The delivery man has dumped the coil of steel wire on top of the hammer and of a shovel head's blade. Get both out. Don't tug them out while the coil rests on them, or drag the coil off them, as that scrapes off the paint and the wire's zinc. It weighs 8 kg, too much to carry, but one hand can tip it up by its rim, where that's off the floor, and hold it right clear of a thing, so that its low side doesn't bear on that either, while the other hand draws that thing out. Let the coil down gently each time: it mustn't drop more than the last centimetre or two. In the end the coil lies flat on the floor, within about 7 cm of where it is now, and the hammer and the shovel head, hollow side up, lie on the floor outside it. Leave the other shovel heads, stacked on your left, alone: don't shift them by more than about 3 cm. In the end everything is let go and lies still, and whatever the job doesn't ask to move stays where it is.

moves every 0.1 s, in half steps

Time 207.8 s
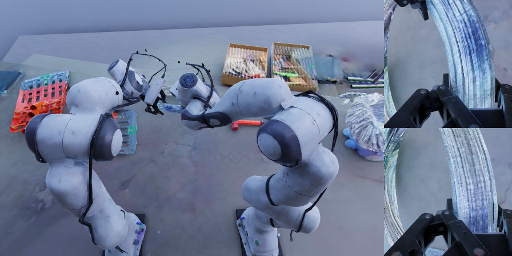C556 R490724426496594534508534406050e562611326 L461722429551586504458529414052e426612321

R535506508517506492490 L532496494521492490490
R534504510517508492490 L531494496521492490490
R533504512517508492490 L530492498521492490490
R531504510519508493490 L529494499523494491490
R529506511519510493490 L526494500523494491490
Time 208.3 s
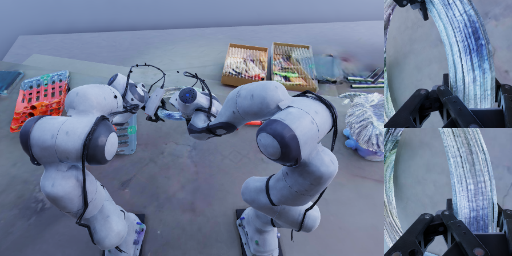C556 R491731422497591541511541409050e562612326 L461730425553584511460536416052e424611319

R527506513518510495490 L523494501523496491490
R526506512518510495490 L522494502521496492490
R525506513518512495490 L521492504523496493490
R525506513518512495490 L519492503523496493490
R522506514519512496490 L519494503524498492490
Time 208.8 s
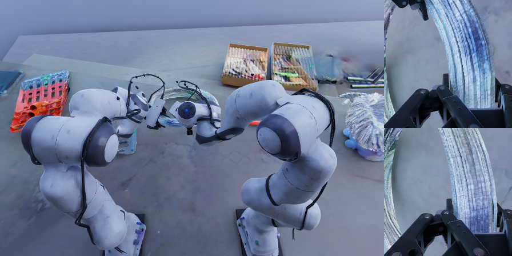C556 R491739418499588547512547412051e563613330 L461738421554582519460544419052e425611318

R522504514519512496490 L519494503523498491490
R519504515521512497490 L517492504523498491490
R519504515521512497490 L517492504523498491490
R521504516522512495490 L517492504523498491490
R518504516522512495490 L517492504523498491490
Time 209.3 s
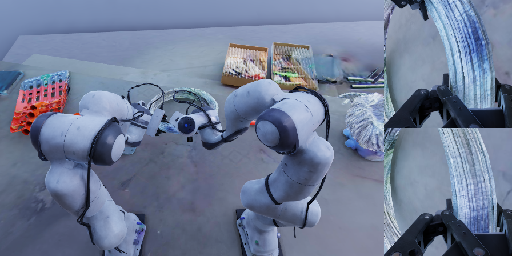C556 R491747415499584554513553416051e563615336 L461746418555579526462552423052e429612321

R518502516524512496490 L517492504523500491490
R518502516523512498490 L515492502524500492490
R520502517523512498490 L517492504523500491490
R520502517523512498490 L517492504523500491490
R520500517523512498490 L517490504521500490490
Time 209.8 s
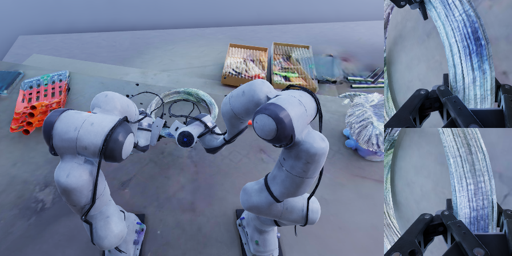C556 R490754413500579561514560421051e562619342 L461754416555577533462559429052e434614324

R520500517523512498490 L517490504521500490490
R520496517523512498490 L517488504519500489490
R521494518523512498490 L518486502519500489490
R521490518521512497490 L519482503518500487490
R523486520520512498490 L519478503518500487490
